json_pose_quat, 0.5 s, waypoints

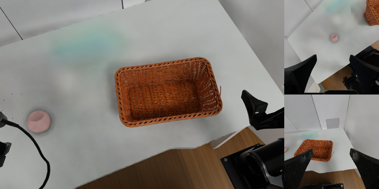R 126 -320 289, 89 -3 -46, -7 -100 -7, 100. L 247 269 253, 37 -9 -92, -61 -78 -17, 100. Camera 18 2 760, 37 -14 -92, -36 -93 0
{"right": {"position": [0.126, -0.320, 0.289], "rotation": [0.010, -0.852, 0.048, -0.521], "gripper": 0.100}, "left": {"position": [0.247, 0.269, 0.253], "rotation": [0.023, -0.922, 0.334, -0.195], "gripper": 0.100}}

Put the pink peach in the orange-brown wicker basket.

{"left": {"position": [0.341, 0.227, 0.106], "rotation": [-0.031, -0.825, 0.562, -0.058]}}
